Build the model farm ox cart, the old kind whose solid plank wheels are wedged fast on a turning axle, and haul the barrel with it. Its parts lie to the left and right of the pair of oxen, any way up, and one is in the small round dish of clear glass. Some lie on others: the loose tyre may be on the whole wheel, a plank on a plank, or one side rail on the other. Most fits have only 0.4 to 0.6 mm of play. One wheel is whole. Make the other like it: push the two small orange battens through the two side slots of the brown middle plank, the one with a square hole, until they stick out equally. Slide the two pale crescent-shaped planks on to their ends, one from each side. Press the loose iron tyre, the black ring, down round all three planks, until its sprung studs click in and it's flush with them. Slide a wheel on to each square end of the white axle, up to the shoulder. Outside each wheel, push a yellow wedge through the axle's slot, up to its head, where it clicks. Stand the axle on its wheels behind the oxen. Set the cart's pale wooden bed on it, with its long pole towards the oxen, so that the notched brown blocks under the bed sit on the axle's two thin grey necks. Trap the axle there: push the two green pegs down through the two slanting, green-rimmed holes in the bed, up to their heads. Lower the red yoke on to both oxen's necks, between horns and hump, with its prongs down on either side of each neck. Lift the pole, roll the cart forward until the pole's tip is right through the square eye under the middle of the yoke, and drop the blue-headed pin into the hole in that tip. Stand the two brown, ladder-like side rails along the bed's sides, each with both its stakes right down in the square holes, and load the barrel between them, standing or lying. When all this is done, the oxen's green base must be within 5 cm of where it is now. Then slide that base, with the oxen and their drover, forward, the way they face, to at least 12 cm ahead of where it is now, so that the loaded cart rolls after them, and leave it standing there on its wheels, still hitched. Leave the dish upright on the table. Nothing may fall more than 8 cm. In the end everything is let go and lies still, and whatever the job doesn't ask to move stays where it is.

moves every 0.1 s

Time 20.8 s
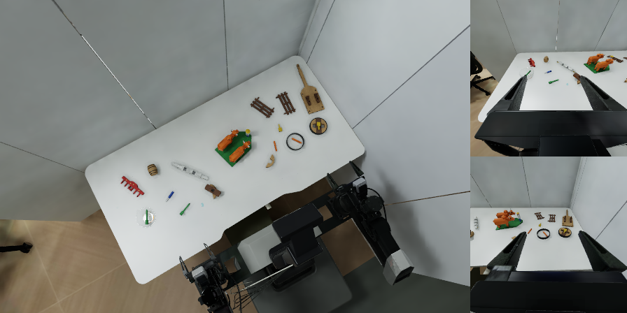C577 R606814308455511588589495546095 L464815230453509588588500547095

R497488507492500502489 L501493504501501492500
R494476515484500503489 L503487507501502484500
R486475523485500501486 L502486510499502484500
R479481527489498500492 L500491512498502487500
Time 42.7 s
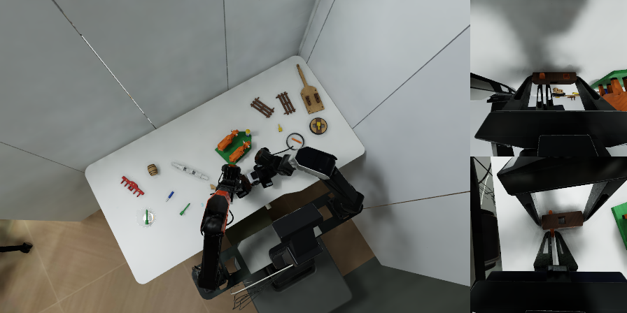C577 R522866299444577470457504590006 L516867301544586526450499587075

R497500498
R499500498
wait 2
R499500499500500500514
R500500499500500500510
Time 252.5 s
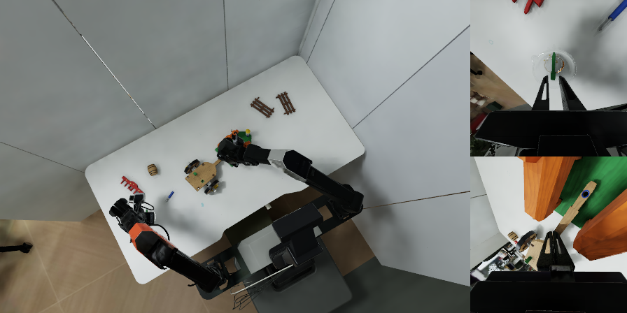C577 R486858327448584514577554466000 L407854261493599511600507504019

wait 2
L499507500501499498500
L499513500502500496500
L499516499502500495500
L500515498501500496500
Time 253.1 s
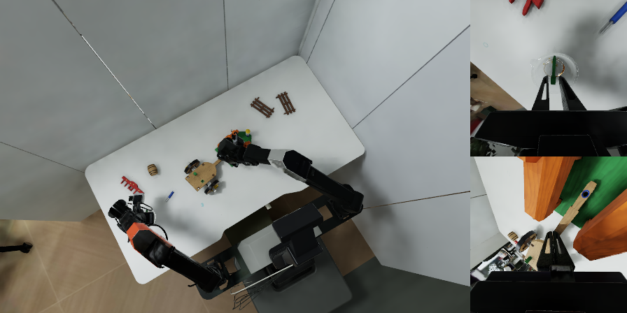C577 R486858327448584514577554466000 L407857261497599515600503504019

L500512498500500497500
L501507498
L501506500
L501507501
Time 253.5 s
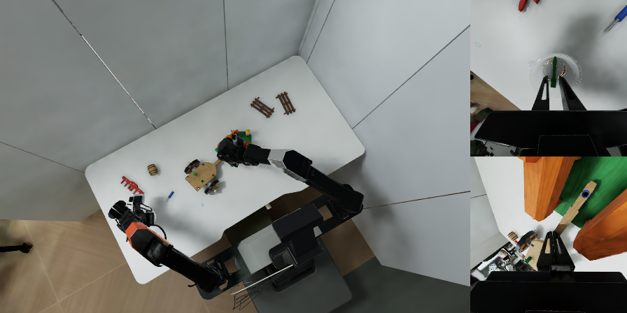C577 R486858327448584514577554466000 L406860261499599515600500505019

L501508501
L502509501
L501506501
L502503501500500499481
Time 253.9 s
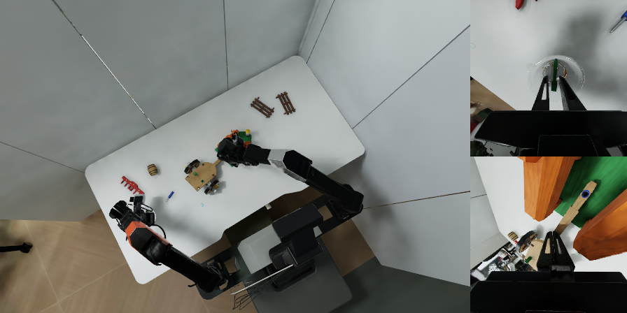C577 R486858327448584514577554466000 L406863261499599515600500504019

L501501501500500500481
L501500501500500500494
L501500501500500500495
L501500500500500500495
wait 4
L500488500
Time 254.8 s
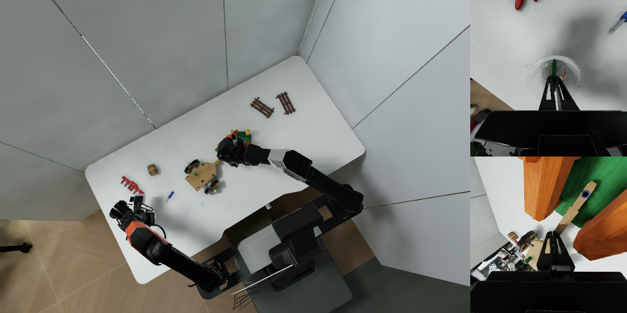C577 R486858327448584514577554466000 L407863261499599515600500505006

L499475499
L508469499499504501495
L515466501500508504495
L525477500499512504495
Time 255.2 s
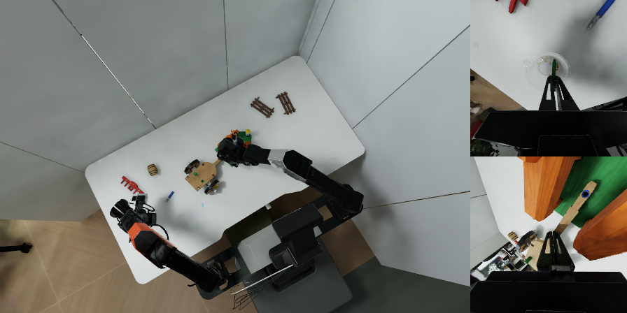C577 R486858327448584514577554466000 L412854260501599512600499498006

L530487500499515504495
L533494498498517504495
L534496498498518504495
L532496499498519503495
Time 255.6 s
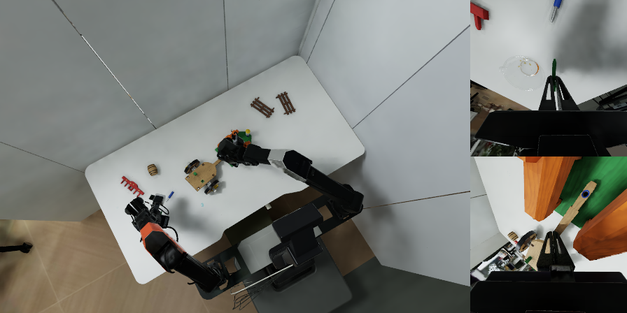C577 R486858327448584514577554466000 L425854259500600508597502475006

L529498499499518503495
L527507499499515503495
L526514498499512502495
L522515499499510501495
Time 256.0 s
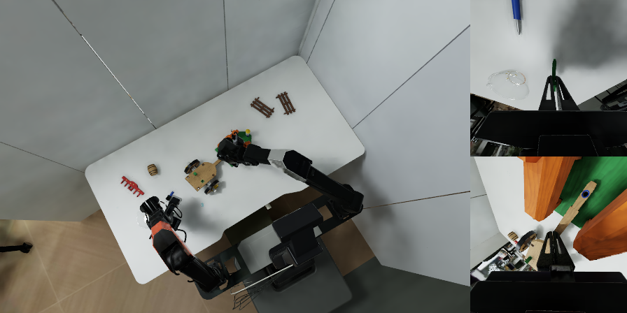C577 R486858327448584514577554466000 L435857258498600506590504457006

L513515499499507501495
L507514500500504501495
L504514499500503500495
L503513498
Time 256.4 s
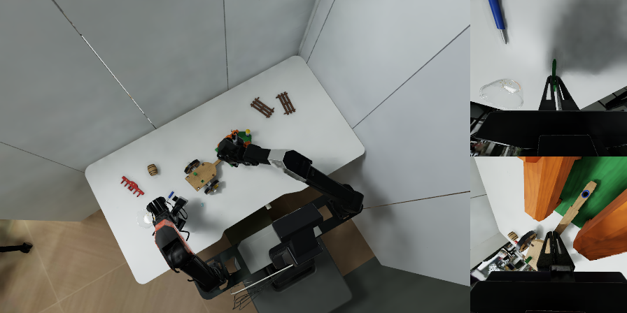C577 R486858327448584514577554466000 L438862258498600506587505452006

L502511499
L502509500499502500495
L501508500
L500508500
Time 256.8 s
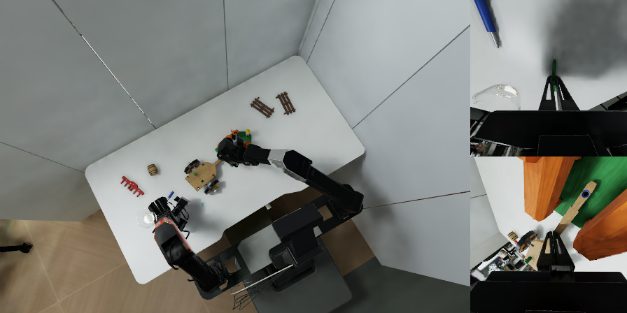C577 R486858327448584514577554466000 L439865258498600506587505450006

L500508500
L500506500
L499504499
L499501500
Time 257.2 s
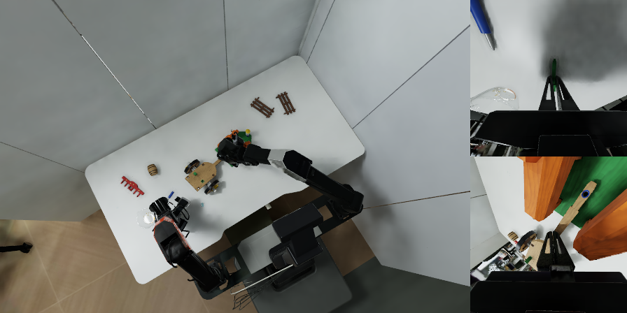C577 R486858327448584514577554466000 L439867258498600506587505450006

hold
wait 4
L499501500500499501514
L499501500500499500511
L500500500500500500507
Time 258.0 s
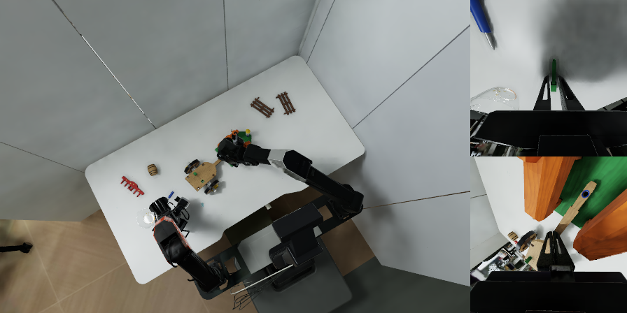C577 R486858327448584514577554466000 L439868258497600505587505450016

hold
hold
hold
L499486499
L499473498
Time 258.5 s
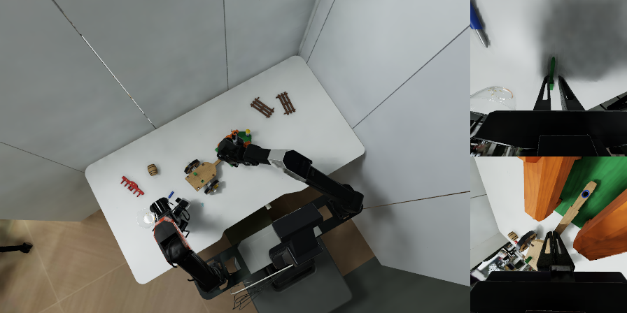C577 R486858327448584514577554466000 L440866256499600502587502450016

L496475497503501495500
L492483496507502490500
L491492492507500486500
L493498491508499485500
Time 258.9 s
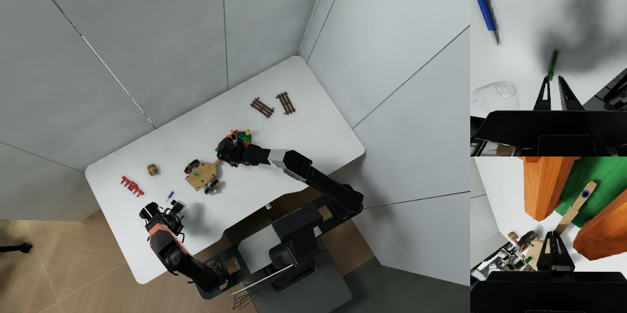C577 R486858327448584514577554466000 L439860255515598512584494445016

L492501492510498485505
L493503490510498485505
L492504489512497487500
L493505489513496488500
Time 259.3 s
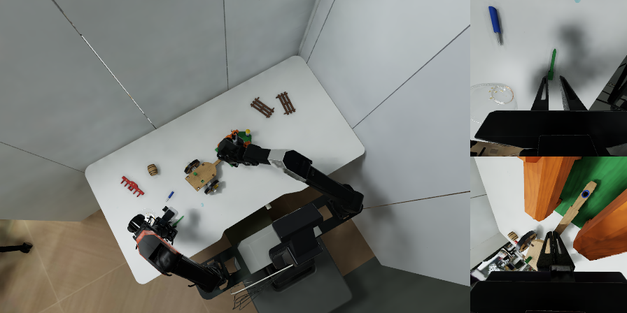C577 R486858327448584514577554466000 L437859253533590530581489443020

L493505489514495490500
L493505489514495491500
L495505491508496495500
L496505492508495496505
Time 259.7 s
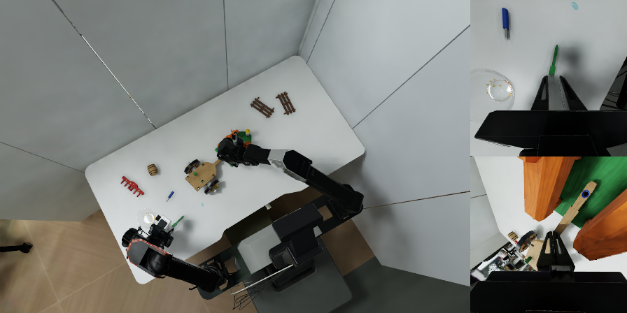C577 R486858327448584514577554466000 L435860251539579546583491444021

L498503494512496496505
L497504492509495496500
L496504493510495497500
L496503494514495498500
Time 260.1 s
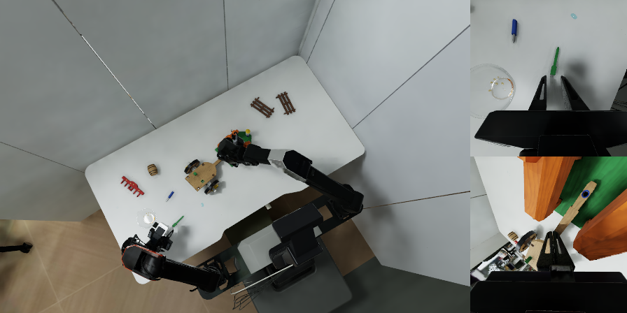C577 R486858327448584514577554466000 L434860250540570559584497446025

L497504493510495498500
L499504494503496498500
L500502497
hold
